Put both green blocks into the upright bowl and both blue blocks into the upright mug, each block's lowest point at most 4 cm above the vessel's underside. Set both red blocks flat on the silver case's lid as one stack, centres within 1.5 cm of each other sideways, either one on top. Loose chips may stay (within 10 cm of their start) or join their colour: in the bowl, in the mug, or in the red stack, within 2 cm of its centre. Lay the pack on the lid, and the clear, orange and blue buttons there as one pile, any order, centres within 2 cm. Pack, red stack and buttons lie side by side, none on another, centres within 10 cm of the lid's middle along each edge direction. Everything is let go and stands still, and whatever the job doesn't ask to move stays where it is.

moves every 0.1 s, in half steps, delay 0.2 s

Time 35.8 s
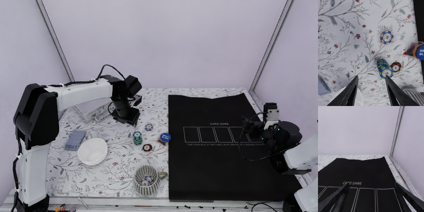C542 R604637382496512599600500504094 L467648381507598519591501459056

L517502463491500506500
L511504464491500506500
L506502467491498506500
L506500472494498505500
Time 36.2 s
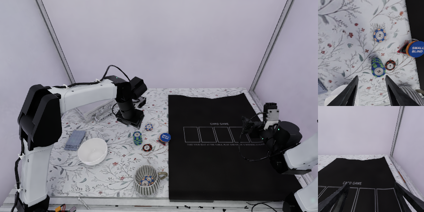C542 R604637382496512599600500504094 L471648377507598517590501457056

L506500475494498505500
L506500475494498505500
L504500474494498505500
L499500477494498505500
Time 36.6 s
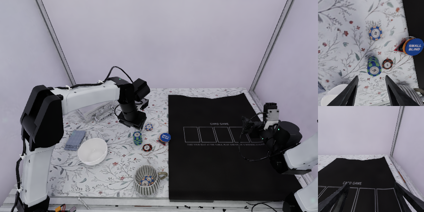C542 R604637382496512599600500504094 L473648376507598517590501456056

L494498481494496505500
L490498483494496505500
L489498485494496505500
L489498485494496505500
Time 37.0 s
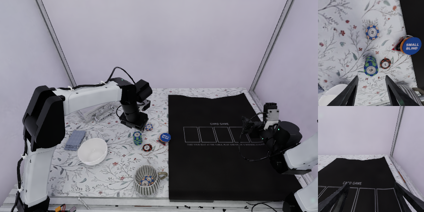C542 R604637382496512599600500504094 L475649375507598516590501456056

L489498485494496505500
L492498487496496505500
L494500491
L496500495
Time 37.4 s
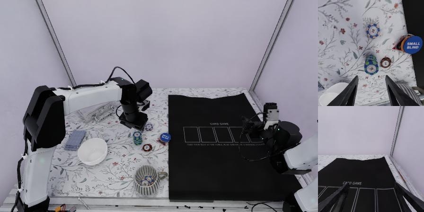C542 R604637382496512599600500504094 L474649374505599514590502457056

hold
hold
hold
hold
